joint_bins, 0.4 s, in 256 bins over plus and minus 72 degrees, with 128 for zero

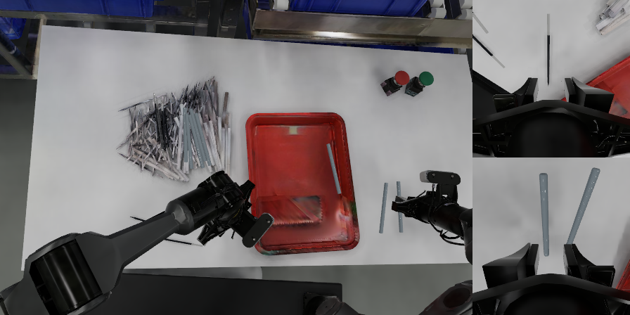R joints -46 103 -56 23 39 -64, 275 -510 55, 32 3 -95, -2 100 2, 30. L joints -58 118 -85 -14 59 78, 198 -67 55, -12 -17 -98, 80 -60 1, 39. Camera 149 23 863, 23 -12 -97, 7 -99 14

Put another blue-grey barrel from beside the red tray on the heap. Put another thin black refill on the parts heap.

128 128 128 128 128 128 92 128 128 128 128 128 128 115
